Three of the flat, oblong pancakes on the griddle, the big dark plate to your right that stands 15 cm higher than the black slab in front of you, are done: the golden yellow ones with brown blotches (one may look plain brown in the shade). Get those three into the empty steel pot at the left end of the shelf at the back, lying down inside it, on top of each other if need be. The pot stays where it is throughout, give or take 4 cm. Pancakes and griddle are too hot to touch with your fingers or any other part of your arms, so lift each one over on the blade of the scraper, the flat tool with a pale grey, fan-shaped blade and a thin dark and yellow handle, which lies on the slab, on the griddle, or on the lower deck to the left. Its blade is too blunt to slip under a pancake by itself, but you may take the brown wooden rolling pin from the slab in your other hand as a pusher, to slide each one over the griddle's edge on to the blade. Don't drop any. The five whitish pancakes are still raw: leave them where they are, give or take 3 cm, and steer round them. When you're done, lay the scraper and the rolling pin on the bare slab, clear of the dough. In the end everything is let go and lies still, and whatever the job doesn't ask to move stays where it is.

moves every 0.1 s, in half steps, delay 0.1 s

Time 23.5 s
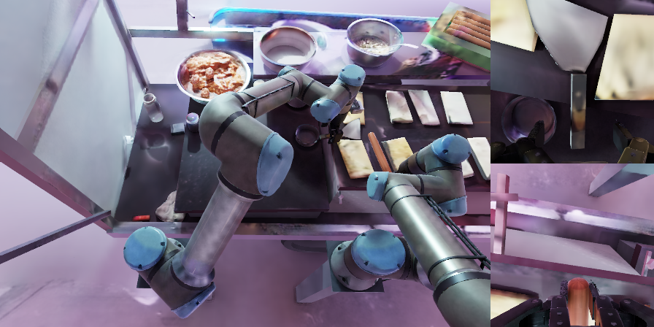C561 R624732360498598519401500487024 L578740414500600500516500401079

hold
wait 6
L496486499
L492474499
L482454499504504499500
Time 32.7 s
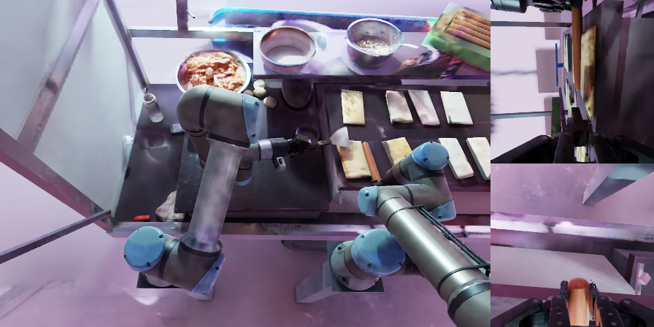C561 R616740354499599513400500495024 L564731399597511521488599500013

R476500492500510500490 L482504477
R477500494500508500490 L482506477
R487500496 L482508477500498500490
R493500497 L482506475
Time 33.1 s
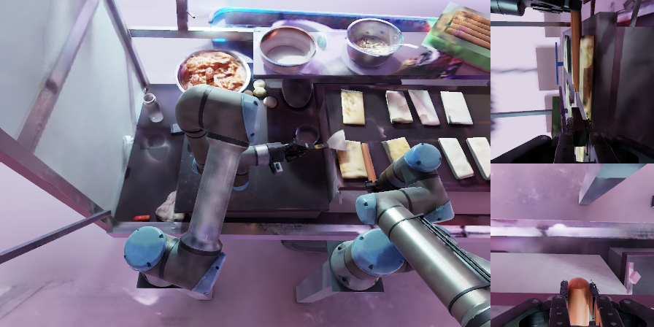C561 R613740353500599513400500501024 L561732395597511522488599501013

L482506475500496500490
L482506477
L482508477498496500490
L482508477
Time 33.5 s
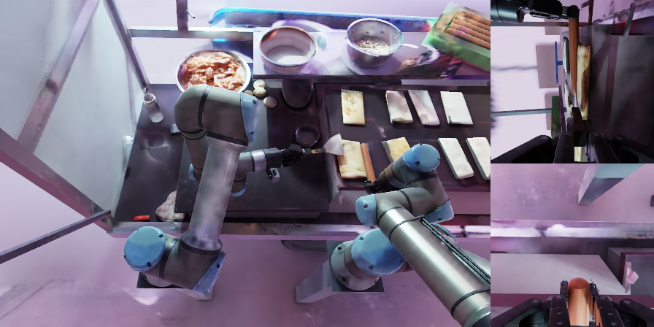C561 R612740353500599513400500502024 L558733391596511524488599501013

L483506474500496500490
L482506477
L482506477
L482508477498498498490
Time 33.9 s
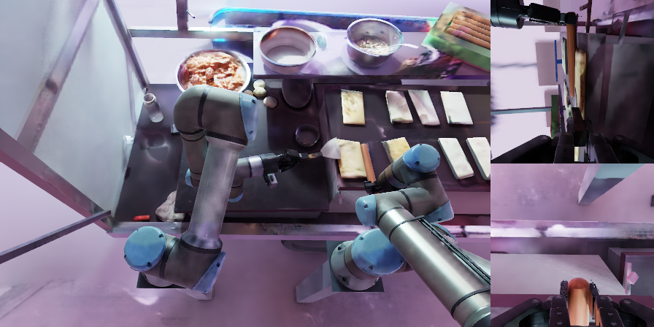C561 R612740353500599513400500502024 L554734386596511526488599500013

L489504484
L489504486
L490504488500498500490
L487504484
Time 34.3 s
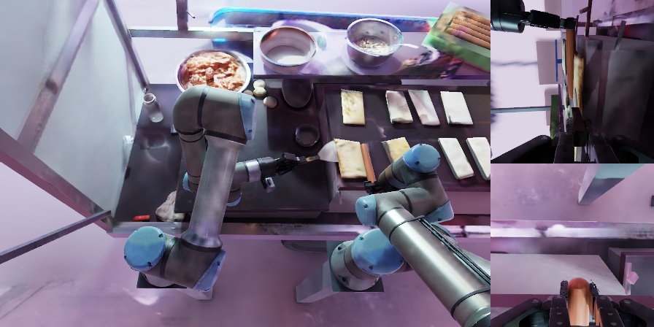C561 R612740353500599513400500501024 L552735383596511527489599499013

L489504486
L490504488500498500490
L492506487
L492504489
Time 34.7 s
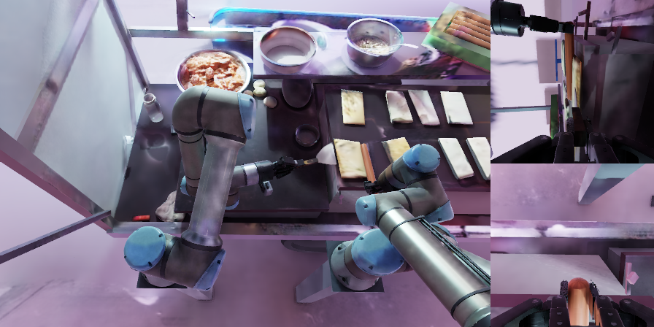C561 R612740353500599513400500501024 L550736380596511528489599499013

L495506493
L497508494
L499510496
L500508498500498500490
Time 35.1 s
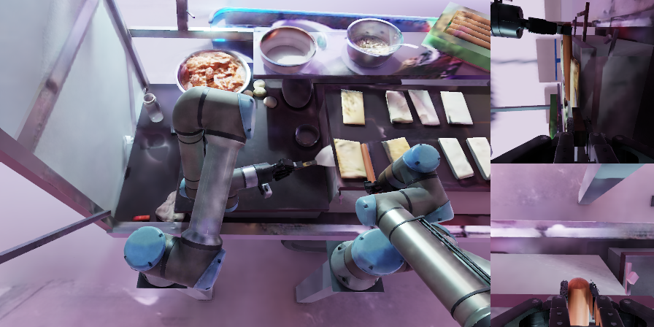C561 R612740353500599513400500501024 L549737379595511528489599499013

L502508498
L502508500
L502508500
L502506500
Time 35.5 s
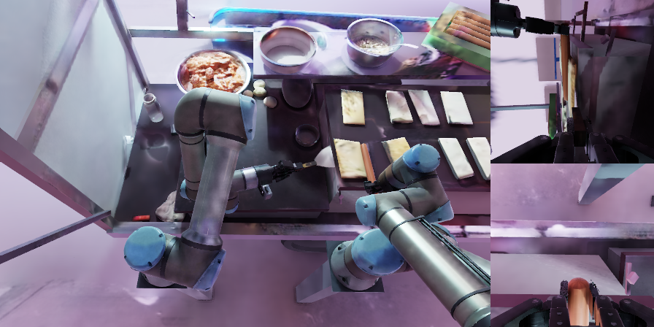C561 R612740353500599513400500501024 L549738379595511529489599499013

L502506500
L502504500
L502506500
L502504500
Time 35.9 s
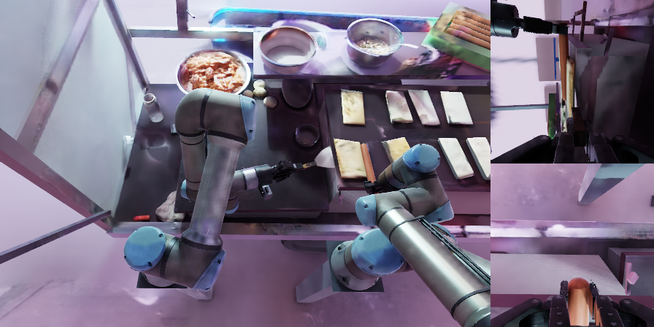C561 R612740353500599513400500501024 L549739379595511529489599499013

L502506500
L502504500
L502506500
L502504500
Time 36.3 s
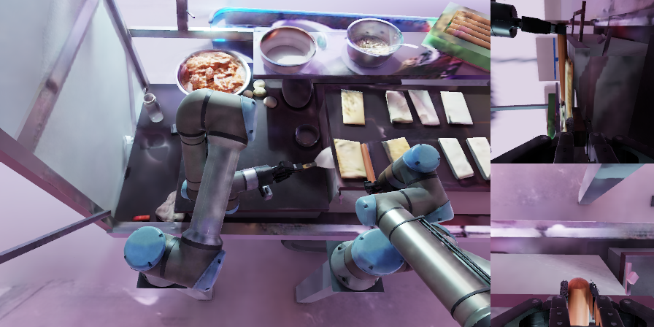C561 R612740353500599513400500501024 L550740379595511529489599499013

L502506500
L502504498
L502504498
hold
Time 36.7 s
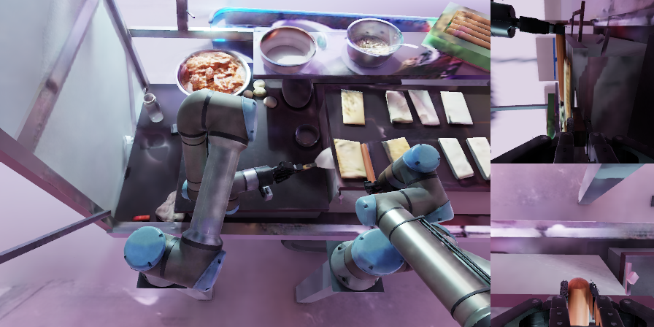C561 R612740353500599513400500501024 L550741379595511529489599499013

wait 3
R490500502
R482500501
R472500501
R471500499
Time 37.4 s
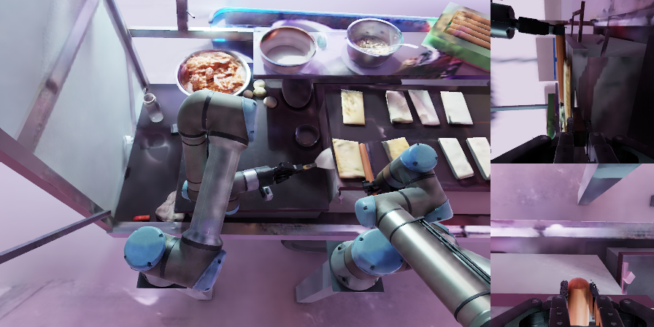C561 R610740353500599513400500501024 L550741378595511529489599499013

R469500499
R469500499500502500490
R470500501
R470500501
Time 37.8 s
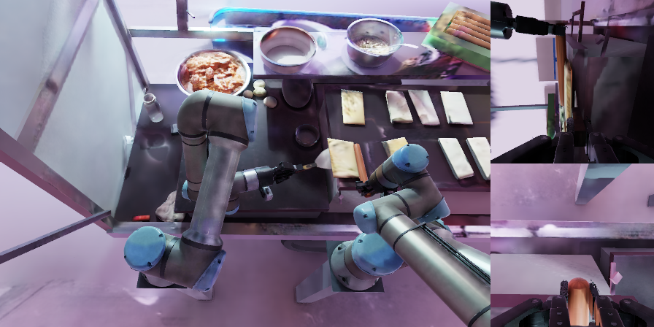C561 R604740353500599513400500502024 L550741378595511529489599499013

R470500501
R469500499498502500490
R469500499
R471500499
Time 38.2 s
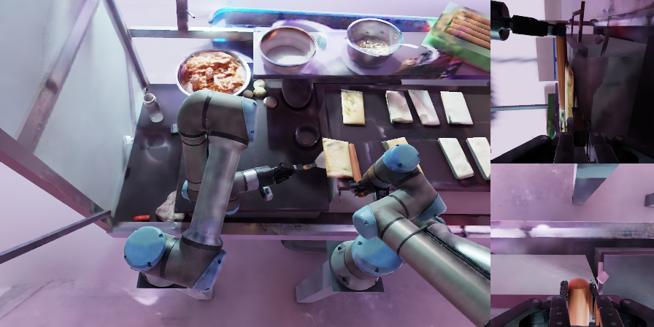C561 R599741353500599512400500503024 L550741378595511529489599499013

R470498501
R470500501
R470500501
R472500501
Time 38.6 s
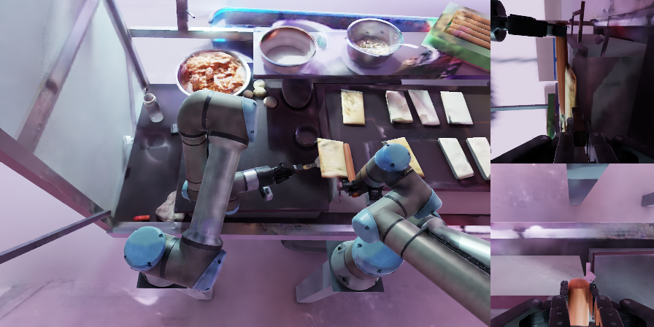C561 R593740353500599512400500503024 L550741378595511529489599499013

R484500499
R494500499
R508484501
R516468501
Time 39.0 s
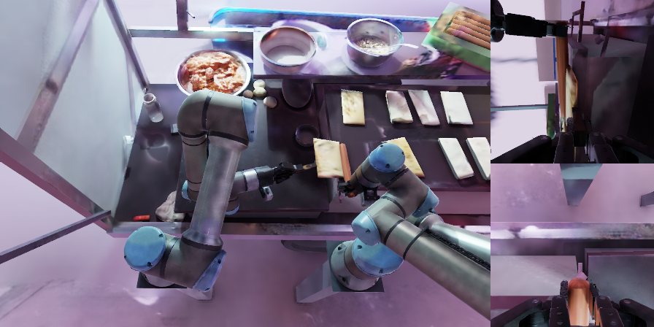C561 R590740353500599512400500503024 L550741378595511529489599499013

R527426502
R530398499
R520420501
R506466501
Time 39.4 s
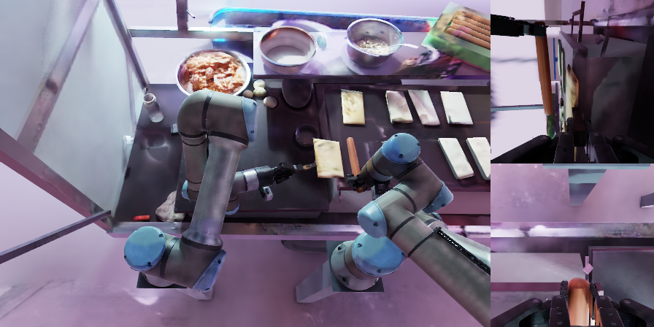C561 R595728353500599512400500503024 L550741378595511529489599499013

hold
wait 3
L500494500502500500490
L500488500502500498490
L499476506503500493490
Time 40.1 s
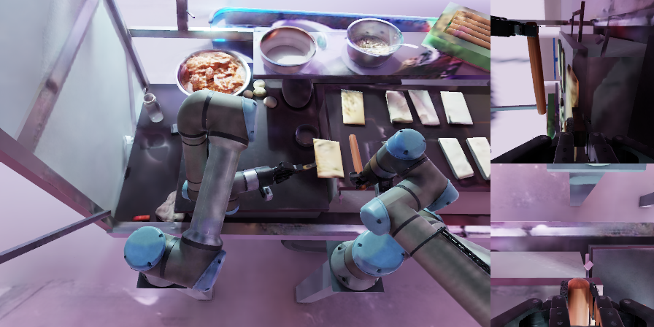C561 R595725353500599512400500503024 L550741378595511529489599499013

L498470513503500491490
L495460531503498491490
L493454542503498493490
L488446561501496492490
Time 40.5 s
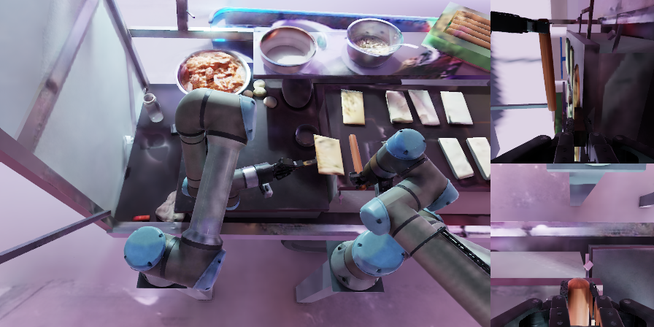C561 R595725353500599512400500503024 L550736381595506529494600500013

L483442570501496492490
L482440582501494492490
L482438584503494491490
L482436586503494491490
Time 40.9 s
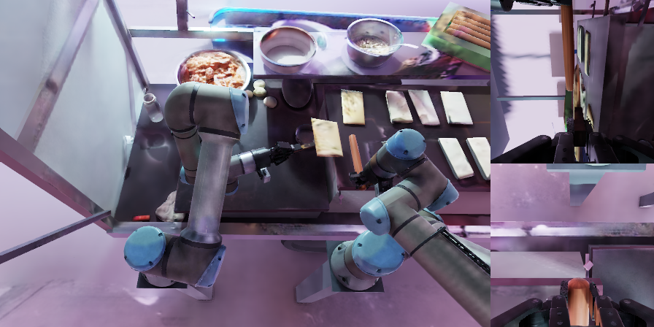C561 R595725353500599512400500503024 L547726394595501532499600501013

L482436586501494492490
L480436587501496492490
L480436587501496492490
L481440580501496494490
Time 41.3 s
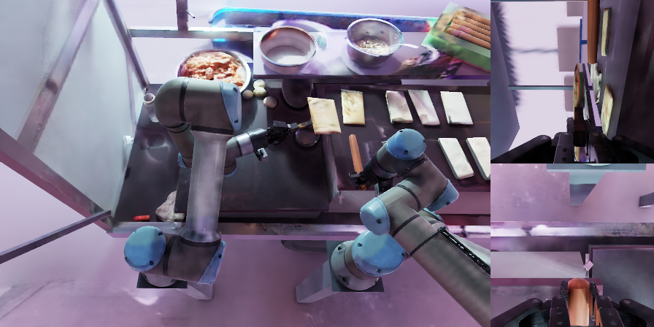C561 R595725353500599512400500503024 L544715410594496535504600501013

L484444574501494494490
L486452563501494494490
L487458555501496494490
L491474532
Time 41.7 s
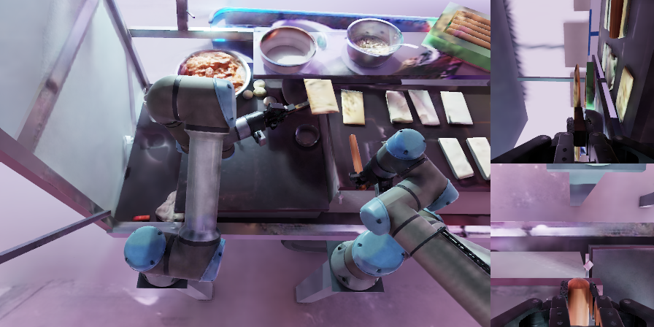C561 R595725353500599512400500503024 L541705422592492538508600502013

L494488515
hold
hold
L499498516500496500490
L494496558500486500490
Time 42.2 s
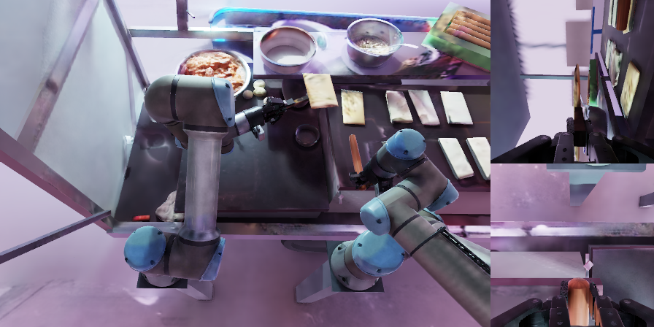C561 R595725353500599512400500503024 L541703425592491538509600502013

L487496616502470498490
L479498664502458498490
L470500692500450500490
L461502697498446502490
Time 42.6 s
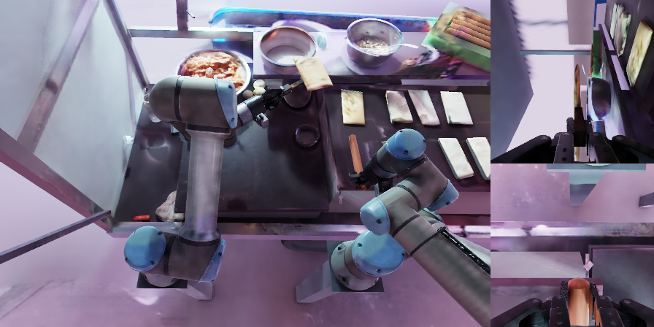C561 R595725353500599512400500503024 L539703443585490552510599504013

L455504686498446502490
L454506662498452502490
L460506622499462504490
L473506578499476504490
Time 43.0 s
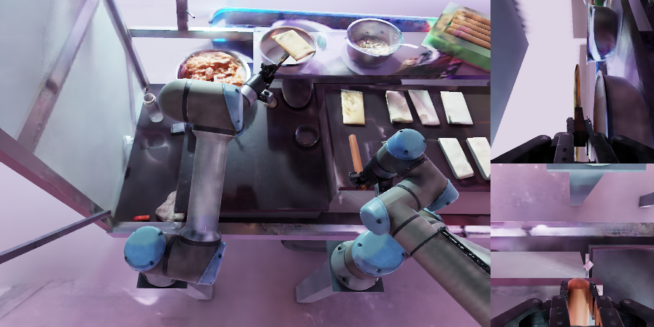C561 R595725353500599512400500503024 L530703479561492579506600506013

L487504533498488502490
L497502509
hold
hold
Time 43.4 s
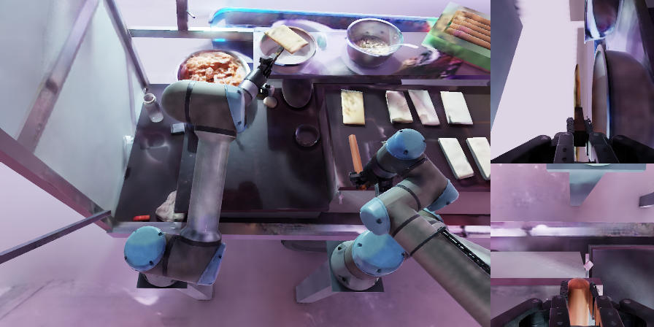C561 R595725353500599512400500503024 L527704486555493584505600505013

hold
R502498502
R509496505498498500490
R518492511
R527488518498496498490
R536486522498496498490
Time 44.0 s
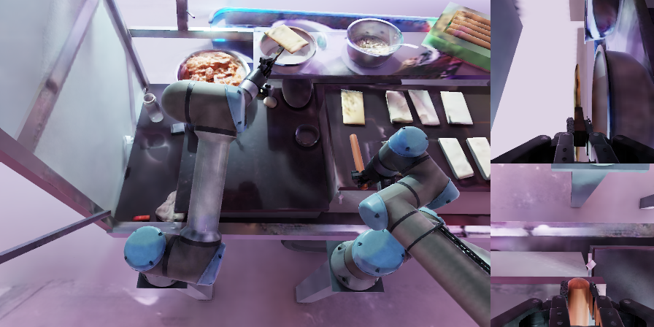C561 R597725354500599511400500502024 L527704486555493584505600505013

R547486526498494498490
R560486532498494500490
R573488534498492500490
R587492534498492502490
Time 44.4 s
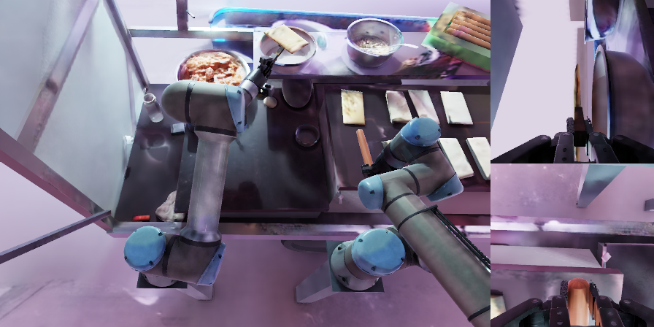C561 R607723359500600509400501498024 L527704486555493584505600505013

R599498532498490502490
R610502528500492502490
R619508522500490500490
R626514511502492500490
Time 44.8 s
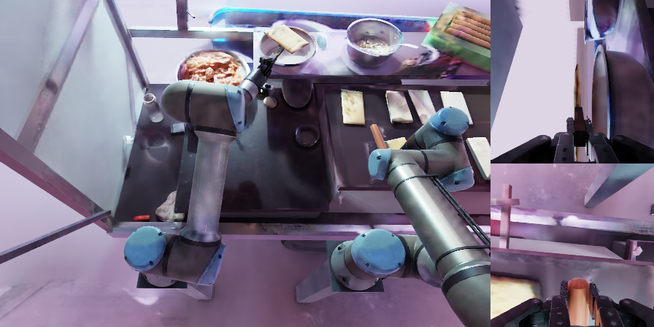C561 R625722364499600509400499493024 L527704486555493584505600505013

R630518502502492500490
R631522492502492502490
R627526482502492502490
R616528476502492500490
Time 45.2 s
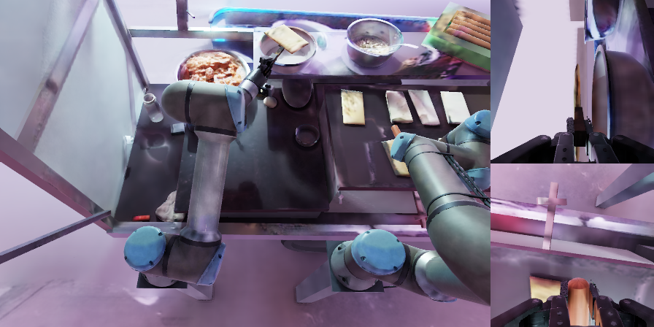C561 R648726364498600509401499488024 L527704486555493584505600505013

R602526470504494499490
R585522473
R565516475
R538510485500498498490
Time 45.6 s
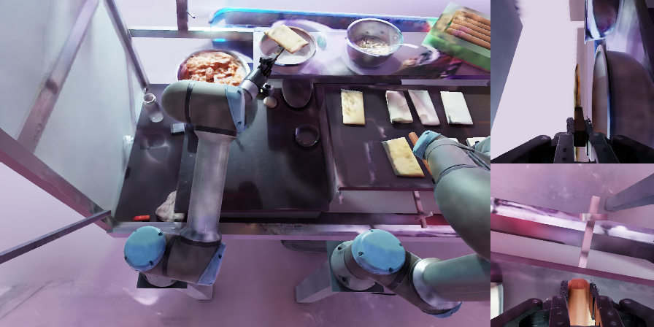C561 R666731359497599511401499484024 L527704486555493584505600505013

R517504493
R504500501
hold
hold
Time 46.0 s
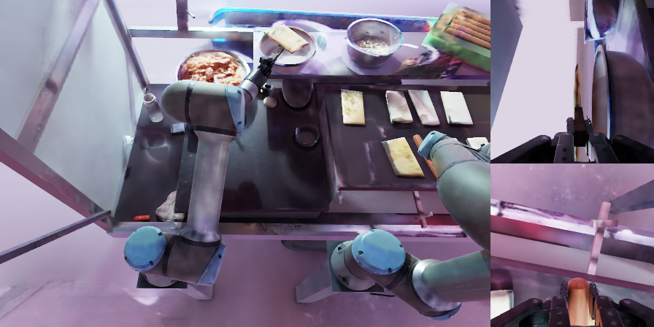C561 R669732358498599511401500484024 L527704486555493584505600505013

hold
R502506500 L502500502497500505490
R502514498 L503500504495500507490
R502524498 L505500503490500512490
R499530496498500500490 L505502505488500514490
R500532498 L505502505487500516490
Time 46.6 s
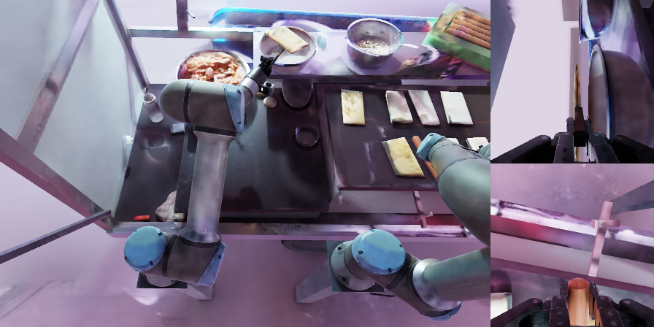C561 R669735358498599511401500483024 L528704487555499584500600501013

R500530498 L505502505489500516490
R496524499 L505502505489500516490
R493518497 L507502505487500516490
R483510495 L505502505487500516490
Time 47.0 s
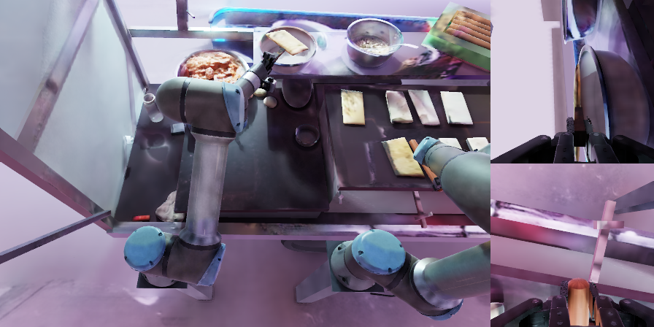C561 R669739358498599510401500484024 L529704488554512583489599493013

R476506492498502500490 L505502505485500517490
R470502491498506500490 L505502505485500519490
R470498491500508500490 L507502505483500521490
R468498491500508500490 L507502503485500521490
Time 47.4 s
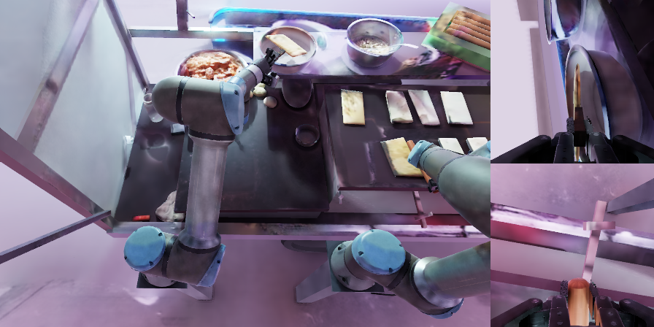C561 R666741357498600509401499485024 L530705489552524582480597485013

R470498491500508498490 L505502505485500519490
R470498493500508498490 L505500505487500516490
R470498491500510500490 L505498507487500516490
R468498493500508500490 L507498505489500516490
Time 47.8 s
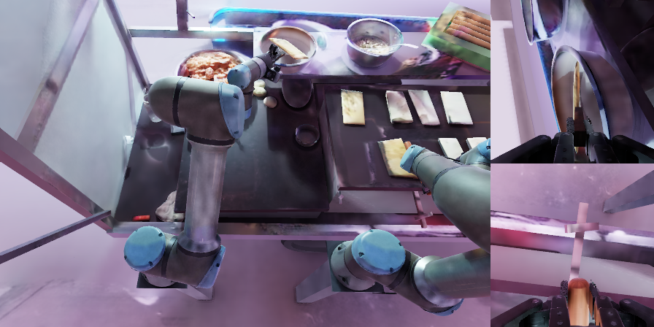C561 R660741355499600509400500490024 L531705489549538579468592475013

R468498493500508500490 L507498507488500514490
R468500493500506500490 L505498505490502512490
R468498493500508500490 L503496504491502510490
R469498495500506500490 L500496502495500507490
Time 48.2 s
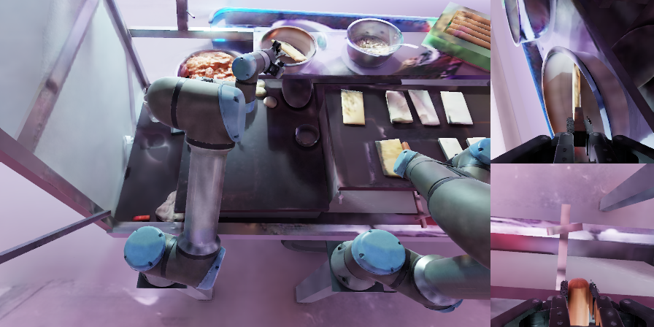C561 R654741354499600509400500496024 L532705490545549575459586468013

R469498495500506500490 L500494500497500505490
R469500495500506500490 L498494498495500507490
R469500495498506500490 L495494497493500509490
R467498496498506500490 L493492497492500512490
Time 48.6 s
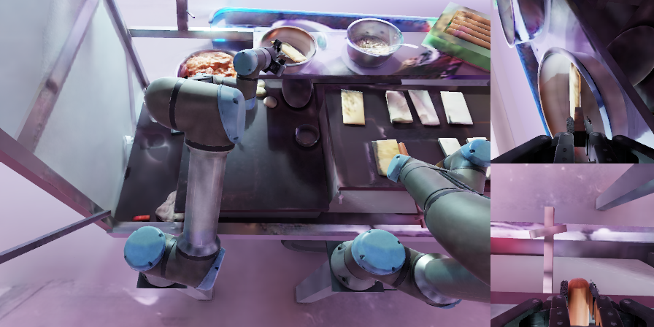C561 R648741353500600509400500500024 L531705490543553573455583465013

R469498497 L493492497492500512490
R467500497500504500490 L493492495492500512490
R469500497500504500490 L493494495492500512490
R467500497500506500490 L493494495491500510490
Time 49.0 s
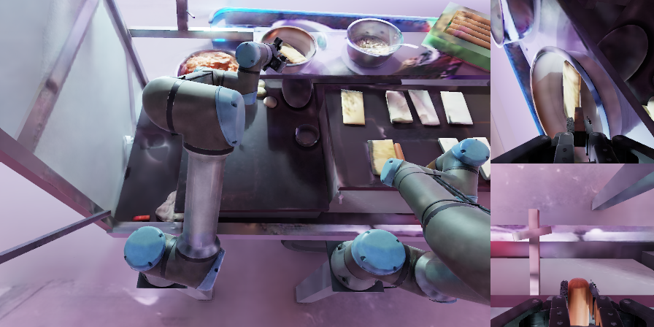C561 R643741353500600508400499502024 L530704489539560570450578461013

R469498497 L493492497490500510490
R469500499500504498490 L493492495490500512490
R469498499 L493492495492500512490
R467500499 L493490495493500509490
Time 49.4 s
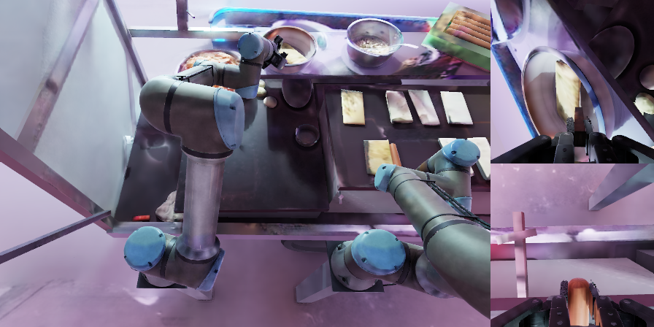C561 R637741353500600508400500506024 L529703488534567566445571456013

R467498499498502500490 L493490495493500509490
R467500499 L493482495497500505490
R470500501 L491478493
R470500501 L491472493502500498490
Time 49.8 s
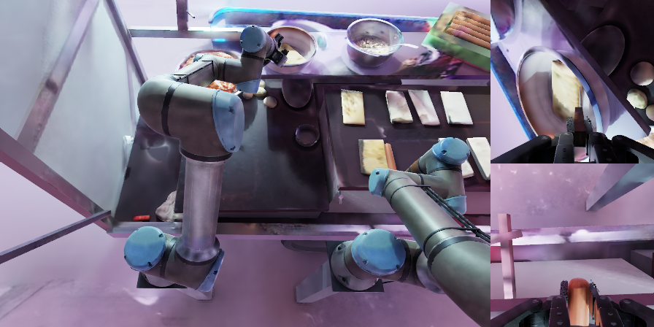C561 R632740353501600507400500507024 L528701487530571564441566454013

R470500501 L489472494501500496490
R468500501500498500490 L489474494503500495490
R468500503 L486474492
R468500503498496500490 L486474492505500495490
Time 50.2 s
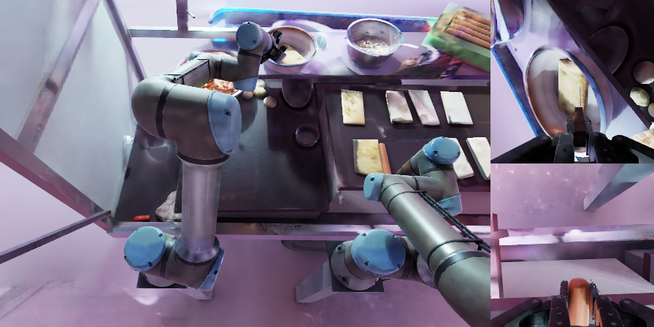C561 R626741353501600507400500507024 L526695485532569565443569455013

R468500503 L486474492505500493490
R468500503498494500490 L484480491510500486490
R470500503 L482484487515500481490
R470500503500494500490 L477492484520500476490
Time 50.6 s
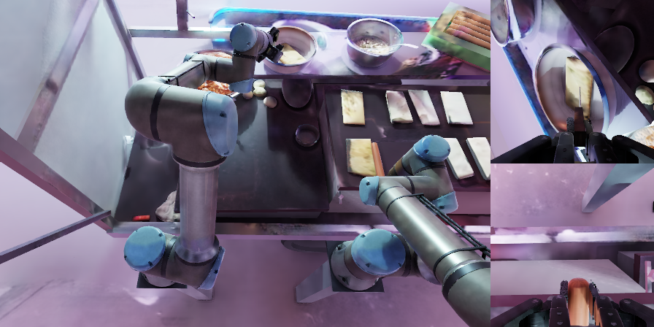C561 R620741354500600506400500504024 L524690483536564568447574459013

R470500501 L477494482522500474490
R472498501 L475494482522500472490
R476498500 L475494482522500472490
R486500500 L477500484520500474490
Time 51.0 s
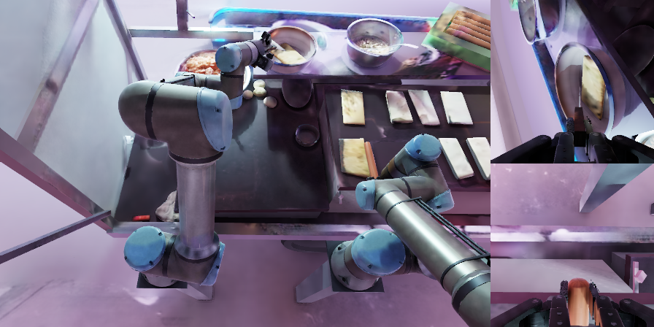C561 R614740355500600506400500502024 L520688480546547576460587470013

R494500499 L481504481518500477490
L492510479511502482490
L500514476506504489490
L508514476503504493490
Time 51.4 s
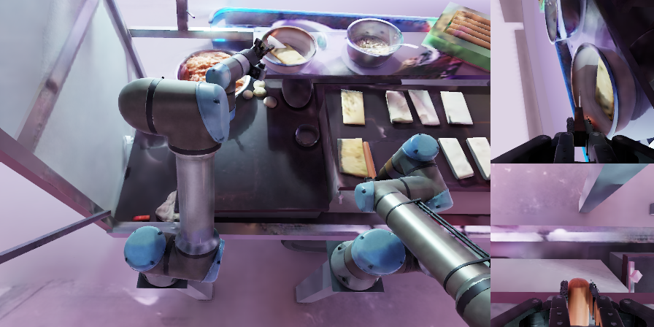C561 R613740355500600506400500502024 L517688476551532580473594480013

L508516474503504495490
L512516474501504496490
L514518473501506496490
L514518473501506496490
